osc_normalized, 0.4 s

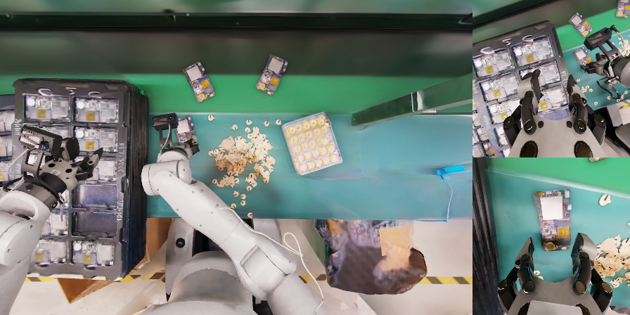R 398 117 35, 38 5 -92, 17 -98 2, 77. L 374 310 241, 64 -20 -74, -29 -96 1, 49. Camera 367 -63 854, -2 1 -100, 1 -100 -1

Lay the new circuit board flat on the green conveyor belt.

[0.046, -0.009, -0.002, 0.017, -0.001, 0.015, -0.29, 0.000, 0.000, 0.000, 0.000, 0.000, 0.000, 0.17]
